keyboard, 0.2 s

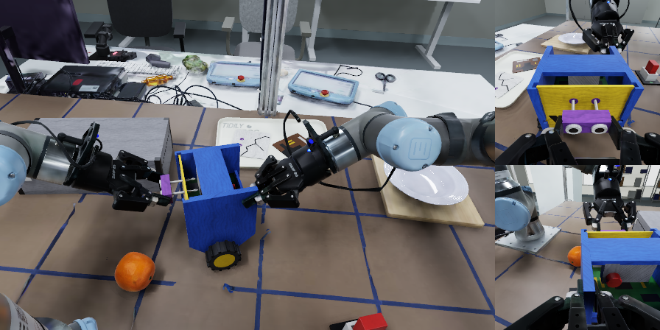R 20 462 435, -85 46 -25, -28 1 96, 13. L -151 471 463, 82 54 21, 26 0 -97, 60. Camera 642, 3 65 76, 100 -4 0

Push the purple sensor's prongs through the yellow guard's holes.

R> x13 L> d4 w1 x40
